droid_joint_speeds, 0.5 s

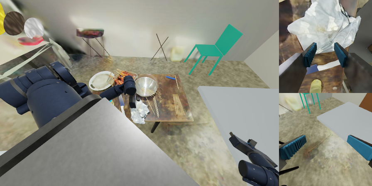R joints 112 -91 72 77 -10 -51 -158, 647 -398 136, 76 2 -65, 2 -100 -1, 92. L joints -88 -86 122 -118 -8 110 12, 381 324 85, 1 -13 -99, -74 -67 8, 39. Torso joints 529. Base. Head 41 55. Camera 133 54 809, 42 37 -83, 66 -75 0

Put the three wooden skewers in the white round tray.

[0.00, 0.00, 0.00, 0.00, 0.00, 0.00, 0.00, 0.00, -0.29, -0.72, -0.18, 0.67, 0.66, -0.05, -1.34, 0.40, 0.000, 0.000, 0.000, 0.000, 0.00, 0.00]
